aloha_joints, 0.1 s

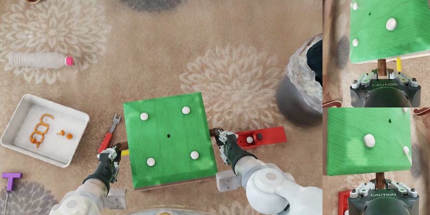R joints -48 36 -35 110 -30 -33 -11, 402 -139 215, 64 28 -71, 71 14 69, 22. L joints 77 -45 11 -116 38 38 7, 346 146 216, 70 -18 -69, -71 -13 -69, 22. Camera 106 14 1238, 34 1 -94, 4 -100 0
[1.349, -0.778, 0.191, -2.019, 0.658, 0.663, 0.122, 0.22, -0.836, 0.622, -0.613, 1.922, -0.532, -0.574, -0.185, 0.22]

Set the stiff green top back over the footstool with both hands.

[1.362, -0.799, 0.188, -1.998, 0.676, 0.663, 0.076, 0.00, -0.849, 0.626, -0.611, 1.891, -0.544, -0.545, -0.126, 0.00]
